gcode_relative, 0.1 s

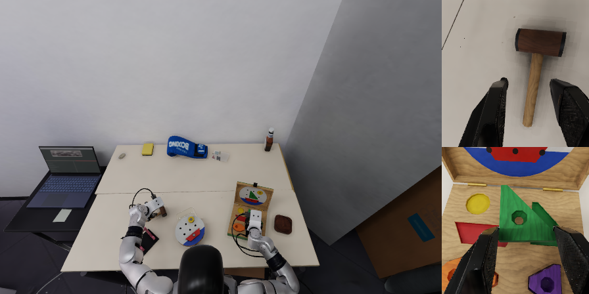R 316 -214 93, 77 -14 -62, -18 -98 0, 47. L 382 296 70, 43 -11 -90, -77 -56 -30, 35. Camera -62 -44 1023, 69 -2 -73, -3 -100 0

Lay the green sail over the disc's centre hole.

T1 G91 G1 X-0.3 Y11.0 Z1.4 A-0.1 B-0.5 C1.9 S2.2
T2 G91 G1 X0.0 Y0.0 Z0.0 A0.0 B0.0 C0.0 S35.9
